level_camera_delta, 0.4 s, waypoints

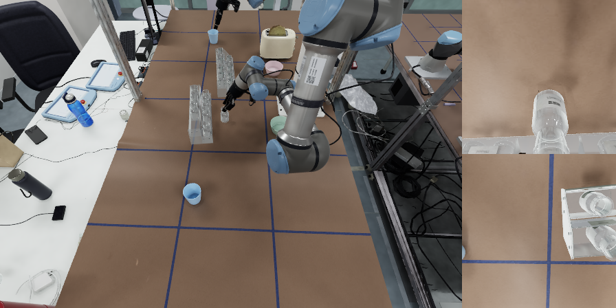R -104 748 1522, -34 94 2, -4 1 -100, 87. L -45 896 949, -50 87 2, -4 1 -100, 54. Camera 1000, -1 82 58, 100 1 0

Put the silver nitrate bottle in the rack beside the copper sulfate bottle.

R500500500500500500501 L500520500500500500460
